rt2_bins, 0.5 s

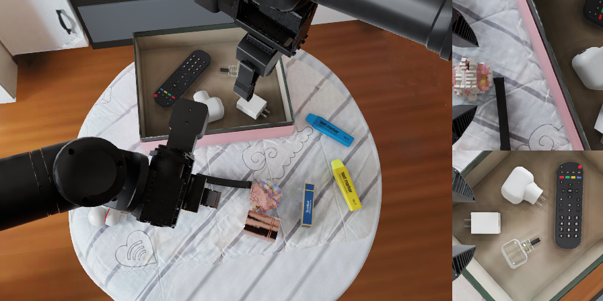R 550 -91 96, 7 6 -100, 70 -71 0, 53. L 390 55 25, 23 -10 -97, -43 -90 -1, 71. Camera 157 28 754, 38 -7 -92, -17 -99 0

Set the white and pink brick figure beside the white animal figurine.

0 128 128 128 128 128 128 112 128 128 119 128 128 128 62
